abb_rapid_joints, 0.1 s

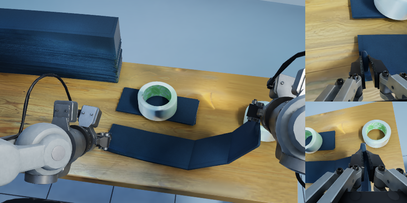R joints 34 47 -54 103 145 -19 73, 629 -108 195, 65 7 -76, -6 -99 -14, 9. L joints 128 37 -75 -102 -132 8 -28, 621 239 26, 63 -14 -76, -5 -99 14, 9. Camera 104 17 806, 64 13 -76, 20 -98 0
T_ROB_R: MoveAbsJ [34.4,47.2,-54.0,102.6,145.3,-19.4,72.7], vmax, fine, tool0;
T_ROB_R: g_MoveTo 9.1;
T_ROB_L: MoveAbsJ [128.1,37.2,-74.5,-102.3,-131.7,8.3,-27.7], vmax, fine, tool0;
T_ROB_L: g_MoveTo 9.3;

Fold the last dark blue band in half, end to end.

T_ROB_R: MoveAbsJ [35.3,46.7,-51.8,101.7,147.9,-19.9,71.3], vmax, fine, tool0;
T_ROB_R: g_MoveTo 0.0;
T_ROB_L: MoveAbsJ [129.9,39.1,-76.8,-103.8,-134.9,4.8,-28.0], vmax, fine, tool0;
T_ROB_L: g_MoveTo 0.0;
